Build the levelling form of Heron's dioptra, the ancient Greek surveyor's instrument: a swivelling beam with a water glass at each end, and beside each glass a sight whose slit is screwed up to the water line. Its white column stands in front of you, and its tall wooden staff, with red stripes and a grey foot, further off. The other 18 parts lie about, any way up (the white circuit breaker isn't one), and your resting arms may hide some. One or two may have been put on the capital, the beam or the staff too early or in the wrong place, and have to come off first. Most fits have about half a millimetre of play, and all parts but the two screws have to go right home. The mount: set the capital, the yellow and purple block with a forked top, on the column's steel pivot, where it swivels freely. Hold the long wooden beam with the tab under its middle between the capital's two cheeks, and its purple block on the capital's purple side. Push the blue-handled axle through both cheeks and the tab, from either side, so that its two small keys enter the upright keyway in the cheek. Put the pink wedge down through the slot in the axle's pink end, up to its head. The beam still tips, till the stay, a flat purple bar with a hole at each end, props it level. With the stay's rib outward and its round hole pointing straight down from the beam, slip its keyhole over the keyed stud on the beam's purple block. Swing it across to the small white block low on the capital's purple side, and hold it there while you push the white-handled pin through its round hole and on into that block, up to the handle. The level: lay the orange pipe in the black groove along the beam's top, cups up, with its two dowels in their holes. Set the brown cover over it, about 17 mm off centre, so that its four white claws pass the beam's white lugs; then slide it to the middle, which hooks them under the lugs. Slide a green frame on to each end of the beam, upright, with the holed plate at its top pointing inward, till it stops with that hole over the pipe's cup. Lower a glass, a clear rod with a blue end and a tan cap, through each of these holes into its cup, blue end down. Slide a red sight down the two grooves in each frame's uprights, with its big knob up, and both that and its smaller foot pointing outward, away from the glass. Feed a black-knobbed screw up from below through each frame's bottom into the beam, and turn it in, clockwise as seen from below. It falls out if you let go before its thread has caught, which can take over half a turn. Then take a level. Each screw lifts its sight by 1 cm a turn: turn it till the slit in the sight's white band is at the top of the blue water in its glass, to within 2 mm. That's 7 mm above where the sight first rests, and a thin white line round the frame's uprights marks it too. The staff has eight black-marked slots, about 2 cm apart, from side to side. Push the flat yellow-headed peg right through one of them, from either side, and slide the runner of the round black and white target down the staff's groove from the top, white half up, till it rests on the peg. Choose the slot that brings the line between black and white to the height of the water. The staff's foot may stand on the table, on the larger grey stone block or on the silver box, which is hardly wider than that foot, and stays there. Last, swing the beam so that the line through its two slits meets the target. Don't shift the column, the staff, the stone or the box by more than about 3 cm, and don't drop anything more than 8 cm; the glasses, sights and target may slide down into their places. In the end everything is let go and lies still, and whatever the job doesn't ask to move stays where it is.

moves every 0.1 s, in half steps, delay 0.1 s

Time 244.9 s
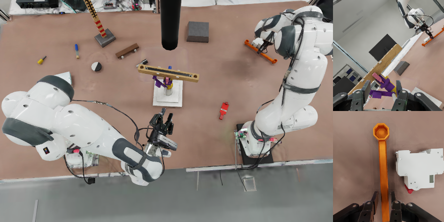C573 R664786449501600502567498575019e630644364 L501720320534503594566570474048e409628292

R498496494498500500485
R500496496500500500485
R500496496500500500485
R502496496
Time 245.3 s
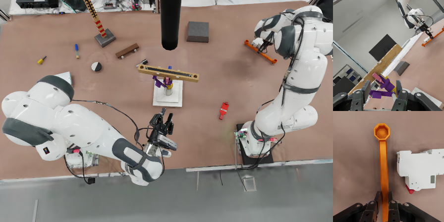C573 R664785449501600501566499575014e630644364 L501720320534503594566570474048e409628292

R502496496
R502496498
R500498498
hold
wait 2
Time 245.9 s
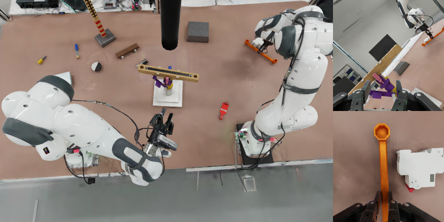C573 R664785448501600501567499575014e630643363 L502720320534503594566570474048e409628292

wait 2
R502494502
R502486502
R496466502
R490448499
R468426496498496500490
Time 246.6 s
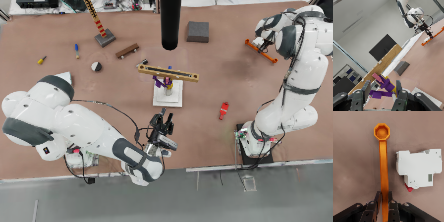C573 R663783449500600502567498575014e630642362 L502720320534503594566570474048e409628292

R448412493498494502490
R419406489498492502490
R399404485498490502490
R379410480498490502490
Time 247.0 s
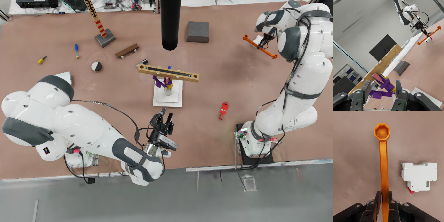C573 R655771449498600502563500578014e628636355 L502720320534503594566570474048e409628292

R369414476498488502490
R366422471496488502490
R366426469496490502490
R366428467498490500490
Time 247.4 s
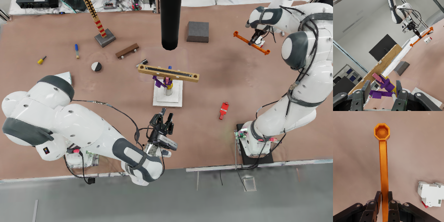C573 R630756446495600500556503583014e625629344 L502720320534503594566570474048e409628292

R366428465498490498490
R366430461498490498490
R366430457498490498490
R369432453500490498490
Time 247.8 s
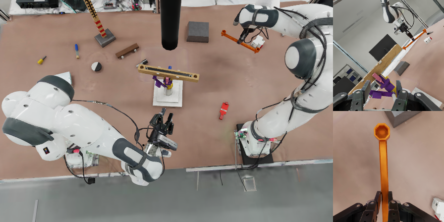C573 R610747440493600498550505586014e623625336 L502720320534503594566570474048e409628292

R371432450500490496490
R373434446500490496490
R373434442500490496490
R376436440502492496490
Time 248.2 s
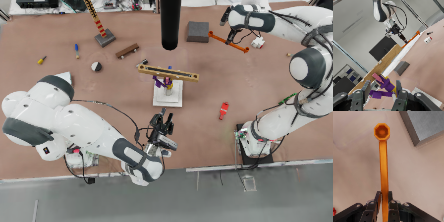C573 R588738432493600496543507590014e623622329 L502720320534503594566570474048e409628292

R378438438502492494490
R380438434502492494490
R380440432503492492490
R380438432505492492490
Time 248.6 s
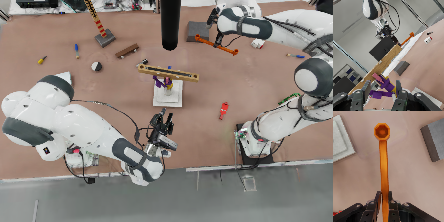C573 R568729420493600495537507593014e623620322 L502720320534503594566570474048e409628292

R378438434505492492490
R378438434504492494490
R378438434504492494490
R380440432507492492490
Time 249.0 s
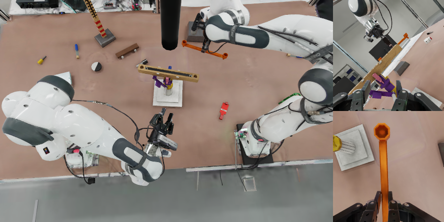C573 R548721405494600494531507595014e622619317 L502720320534503594566570474048e409628292

R380442430507492492490
R378442426507492492490
R379444424508494493490
R377448424508494493490
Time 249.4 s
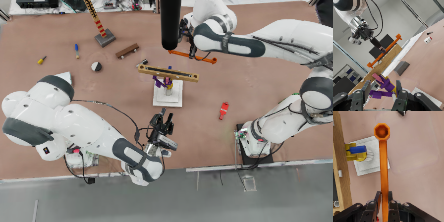C573 R530713390496600495524505597014e620619314 L502720320534503594566570474048e409628292

R373452424508494495490
R376466434508494495490
R377480444508494495490
R396502467506496494490
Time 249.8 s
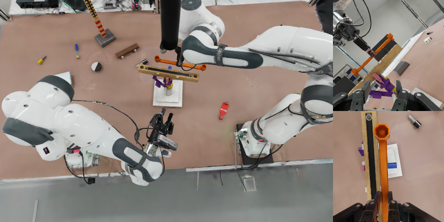C573 R514705374498600498518502598014e617619312 L502720320534503594566570474048e409628292

R413518484504500494490
R438524504504502496490
R455524517502504496490
R465514522504504498490
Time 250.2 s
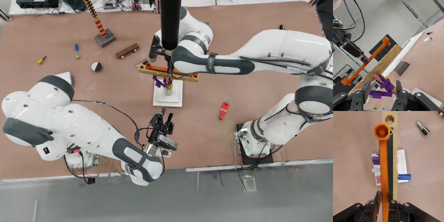C573 R505707367499600499515501599014e613621314 L502720320534503594566570474048e409628292

R468506524504506498490
R468502524504506500490
R469500522504504500490
R469502522504504500490
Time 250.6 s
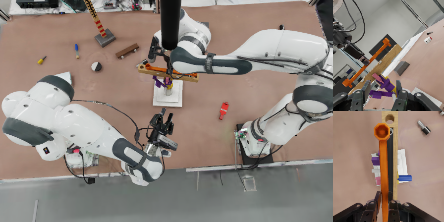C573 R505708367500600499515501599014e611621315 L502720320534503594566570474048e409628292

R471502522504504500490
R473504518
R477502515
R485500509
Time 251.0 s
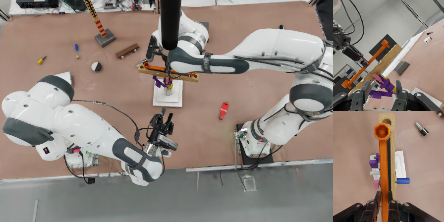C573 R502708369500600500516499599014e610622316 L502720320534503594566570474048e409628292

R494496506
R502494502
R506494500
R508496499
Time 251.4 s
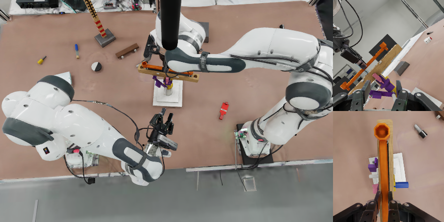C573 R500708370500600501517499599014e608623317 L502720320534503594566570474048e409628292

R508498499
R508498497
R506498496
R506498496
R508498497
R508498497
R510500497502502500490
R512502497
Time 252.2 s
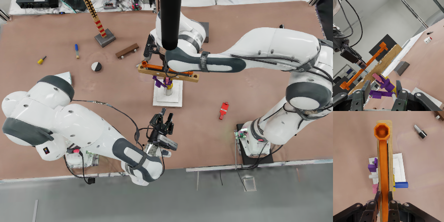C573 R500708370500600501517499599014e608622317 L502720320534503594566570474048e409628292

R510504499
R506504498
R504504500
hold
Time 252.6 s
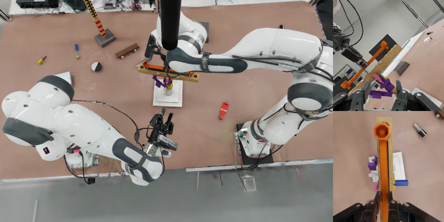C573 R501708370500600501517499599014e609622317 L502720320534503594566570474048e409628292

hold
hold
hold
hold
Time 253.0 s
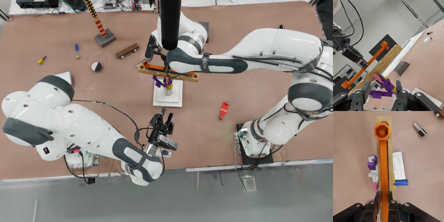C573 R502708370500600501517499598014e609622316 L502720320534503594566570474048e409628292

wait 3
R498502500
R498506500
R498508500
R500510500
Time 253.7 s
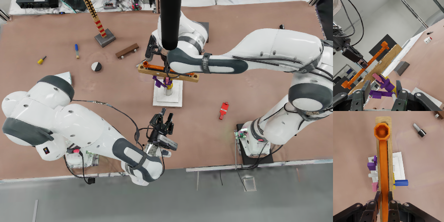C573 R502709370500600502518498598014e609622316 L502720320534503594566570474048e409628292

R498508500
R498506500
hold
hold
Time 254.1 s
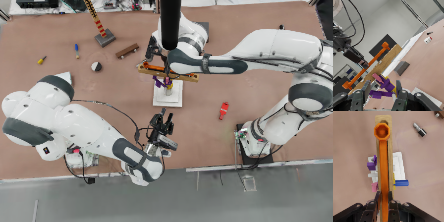C573 R502710370500600502518498598014e609622316 L502720320534503594566570474048e409628292

hold
R498504502
R496506502
R496506502
R496506502
R496504502
R496504502
R496504502
R496504502
R496504502
R496504502
R496504502
R496502502
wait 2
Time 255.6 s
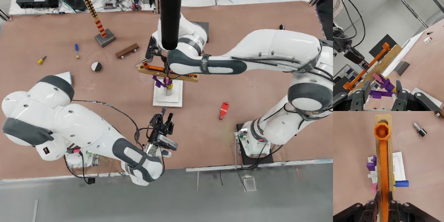C573 R502711370500600502518498598014e609622316 L502720320534503594566570474048e409628292

hold
R498496500
R498496502
R496496502
R498498502
R498498500
hold
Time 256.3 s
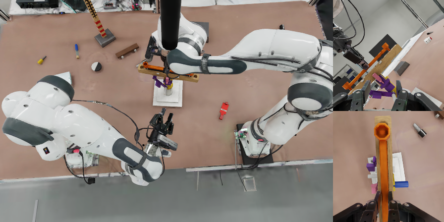C573 R501710370499600502518498598014e609622317 L502720320534503594566570474048e409628292

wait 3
R502502498
R502506498
R502508498
R502510498
R502512498
R502512498
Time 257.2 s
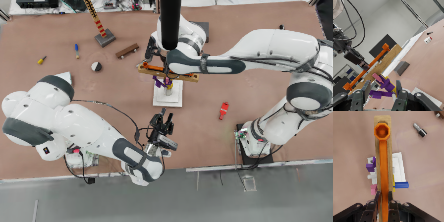C573 R501711370500600502518499598014e608622317 L502720320534503594566570474048e409628292

R502510498
R502506498
R502504498
hold
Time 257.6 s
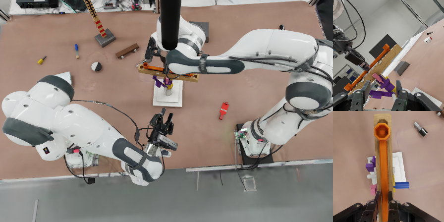C573 R501712370500600501518499598014e608623317 L502720320534503594566570474048e409628292

hold
hold
hold
hold
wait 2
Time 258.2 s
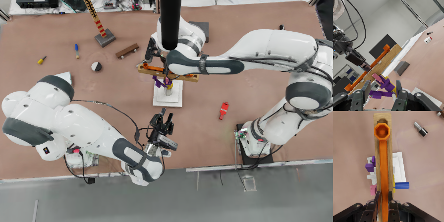C573 R501713370500600501518499598014e608623317 L502720320534503594566570474048e409628292

R502496498
R502496498
R502494500
R502500498
R502504498
R502508498502500498490
R502512498
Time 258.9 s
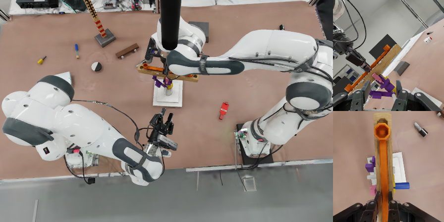C573 R501713370500600502518498598014e608622317 L502720320534503594566570474048e409628292

R502510498
R500508498
R500504500
hold
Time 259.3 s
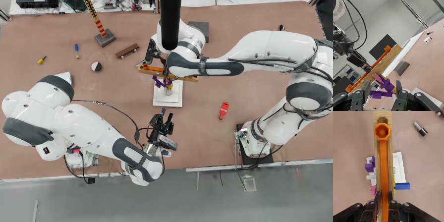C573 R501714370500600503518497598014e608622317 L502720320534503594566570474048e409628292

hold
R500502500498498498490
R500502500498494498490
R500502500500488498490
R502502498500480498490
R502502498498470498490
R502504498498466498490
R502502498498462500490
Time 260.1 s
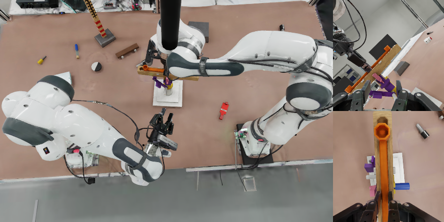C573 R501714370500600503509497599014e608622317 L502720320534503594566570474048e409628292

R502504498498462500490
R504504498498464500490
R504504496498466500490
R504504496498474500490
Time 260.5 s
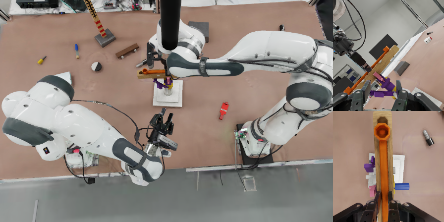C573 R501714370500600504493496600014e608622317 L502720320534503594566570474048e409628292

R504504496498480500490
R504504496498486500490
R504504496498490500490
R504504496496492500490
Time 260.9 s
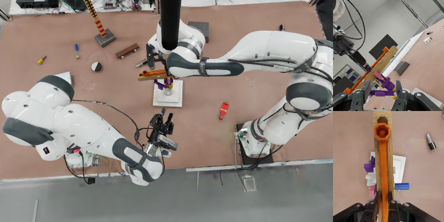C573 R501714370500600504485496599014e608622317 L502720320534503594566570474048e409628292

R504504496496494500490
R504504496
R504504496
R504504496
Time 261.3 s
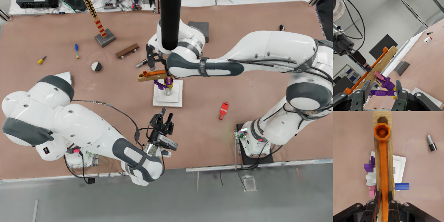C573 R501714370500600504482496598014e608622317 L502720320534503594566570474048e409628292

R504504496
R504504496
R504502494
R504502494
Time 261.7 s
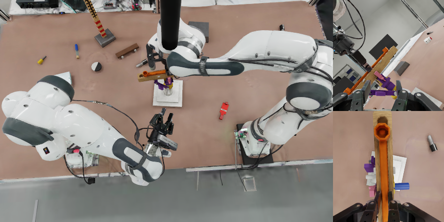C573 R501714370500600503482497598014e608622317 L502720320534503594566570474048e409628292

R502502496
R502502496
R502502496
R502502496500500500526
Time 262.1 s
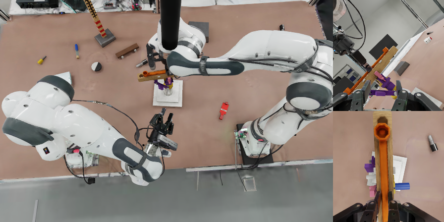C573 R501714370500600502482498598014e608622317 L502720320534503594566570474048e409628292

R502502496500500500526
R502502496500500500526
R500498500500500500517
R498496504502500500505
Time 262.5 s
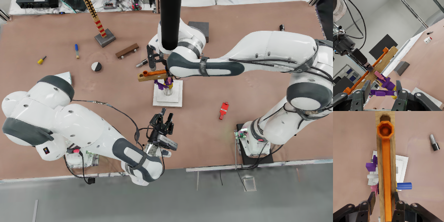C573 R502715369500600502482498598037e608622317 L502720320534503594566570474048e409628292

R498496506
R498496506
R498496506
R498496506
R498496506
R498496506
R498496506
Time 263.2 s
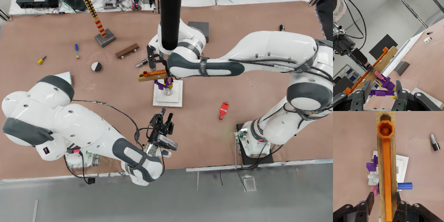C573 R502715369500600502482498598040e608622317 L502720320534503594566570474048e409628292

R498496506
R496496506
R496496504
R496496504
R496498504
R498498504
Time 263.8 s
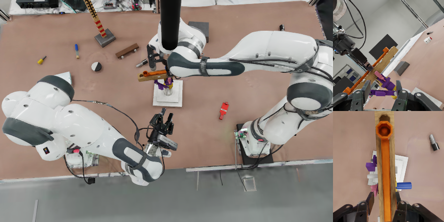C573 R502715369500600502482498598040e608622317 L502720320534503594566570474048e409628292

hold
hold
hold
hold
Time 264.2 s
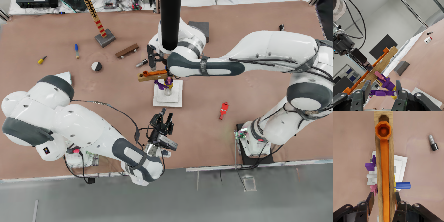C573 R502715370500600503482497598040e608622317 L502720320534503594566570474048e409628292

hold
R498496498 L490506503500498502526
R498488498 L477512509498496504526
R498470496500498500500 L445530518495490512526
R502454494500498498500 L416548529493484520513
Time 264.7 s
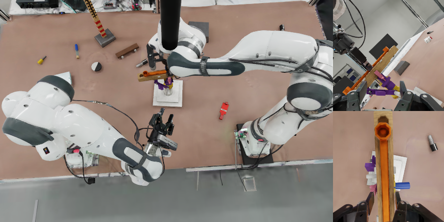C573 R501714370499600503482497598040e608622317 L500721320532504595566571474067e409628292

R509438487507490492500 L385564539490480525500
R515430481511482489500 L365572545488480529500
R520434469519468483500 L354572551488478531500
R525442461525458478500 L348568554486478531500
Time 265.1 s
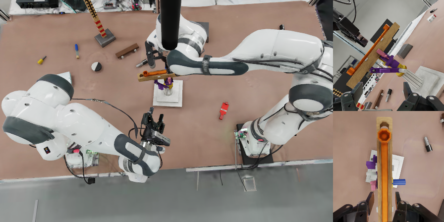C573 R502704370503600509475492597040e610622315 L482734326518514597557579478074e408628294

R527452456534448472500 L348560560484476531500
R527460454538442470500 L350556562482476533500
R525462456540438469500 L349550568478474535500
R527466458540438469500 L349548572476472537500
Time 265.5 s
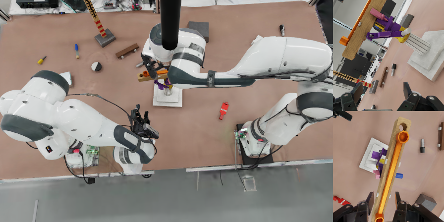C573 R503697365510595528452479585040e612621311 L463745333503524597547586477074e406627296

R527466460542438467500 L349546576472472536500
R527464462542438467500 L349544580468470534500
R521462461544438469500 L350544585462470534500
R517462459544438469500 L350540587458470531500
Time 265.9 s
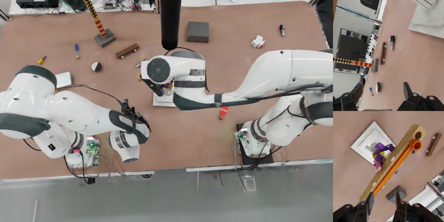C573 R503691360510584553425471559040e615620306 L442756344482538591532590469074e400624298

R511460457546438471500 L354536591452470529500
R505460452546438471500 L356534593448470527500
R497462446548438473500 L360530595442470522500
R492464441548438473500 L365530598439470518500
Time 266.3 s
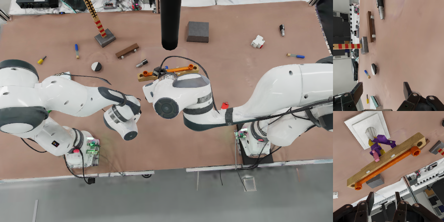C573 R502683353500567574407473525040e620619300 L421764358460554574521584451074e392622301

R486466435550438475500 L375526602435470508500
R485466429552438475500 L391522609434470502500
R483470421552438477500 L414516625433474490500
R484474413553440479500 L433514636433476482500
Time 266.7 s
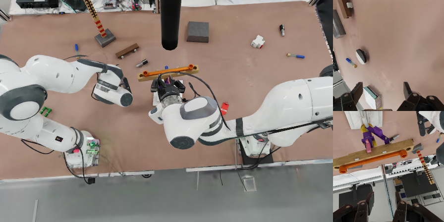C573 R496677343480546587402481488040e626618296 L401769374445571544525564428074e385622308

R488482413549444481500 L456516648438480470500
R491488415547450483500 L476522655440482462500
R500494438535462486500 L502526660451484455500
R505498456527474488500 L521528666461486451500
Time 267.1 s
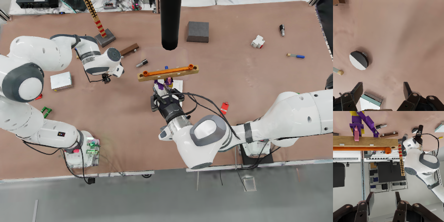C573 R491673329458526587409495458040e631619292 L392768395453588511540532414074e379624318

R509500479517484491500 L545526667475490450500
R511500491508492493500 L562524664483490453500
R510500499504496494500 L584520656493492455500
R510500501504496496500 L601514649501494460500
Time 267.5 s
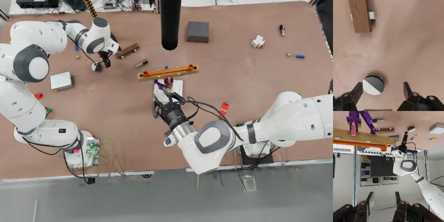C573 R491673325452520585413501451040e634619291 L397770419477597496550508414074e375633334

R510502501 L604510631504494466500
R510502501 L601508619506494470500
R510502501 L578506589505496478500
R508500503 L556506568505496484500
